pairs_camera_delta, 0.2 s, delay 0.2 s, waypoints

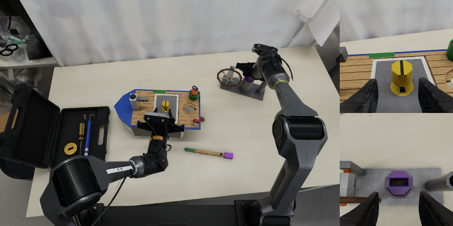R 347 -163 875, 18 -4 98, 94 31 -15, 42. L -26 -3 788, 8 -69 72, 100 8 -4, 43. Camera 866, -1 -44 -90

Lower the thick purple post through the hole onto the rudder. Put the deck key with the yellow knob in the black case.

R: position x=+5 y=-2 z=+30 rotation rx=+0.2 ry=+0.0 rz=-0.1 grip=+1 | L: position x=+7 y=-21 z=+16 rotation rx=+0.6 ry=+0.9 rz=-0.4 grip=+1
